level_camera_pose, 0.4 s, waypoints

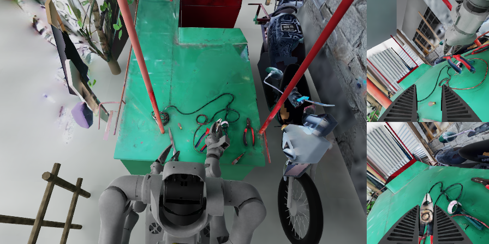R 204 1151 605, 20 31 93, 75 56 -35, 29. L -45 1152 455, 52 1 86, 66 64 -40, 52. Camera 1291, 0 88 48, 100 -1 0
R551788401520531593575556465029 L489788364552501586566564460052

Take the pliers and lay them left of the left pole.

R543786397524527593565567463000 L496789364559498581556572460053
